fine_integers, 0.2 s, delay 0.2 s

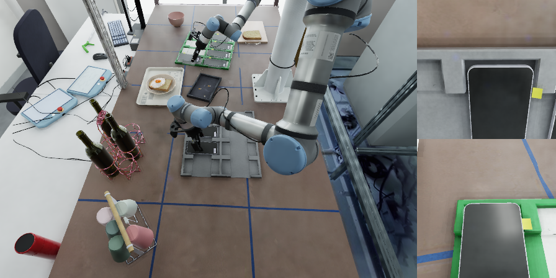R 538 -280 29, 47 -8 -88, -17 -99 0, 76. L 433 492 53, -32 0 -95, -1 -100 0, 88. Camera 369 1127 995, 3 -58 -82, -100 -4 -1
53787,-27988,2896,29981,-2530,7660,7605,43279,49230,5284,30972,-115,-5039,8758

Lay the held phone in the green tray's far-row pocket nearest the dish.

53728,-27946,1387,29967,-2534,7682,3560,44061,49182,1321,31013,-102,-4996,8760
